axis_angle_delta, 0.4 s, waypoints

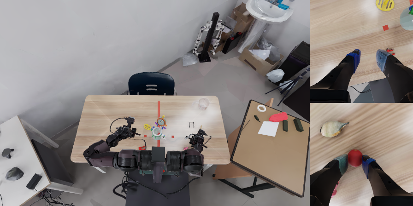R 232 -284 14, 15 -9 -98, -48 -88 1, 20. L 261 194 185, 40 -11 -91, -27 -96 0, 25. Camera -195 22 1337, 51 1 -86, 2 -100 0

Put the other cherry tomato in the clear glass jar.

right position: -0.1 0.3 1.3; rotation: 0.27 0.95 0.18 0.2; gripper: 1.6
left position: 0.0 0.0 0.0; rotation: -0.80 0.55 -0.23 0.1; gripper: 2.4
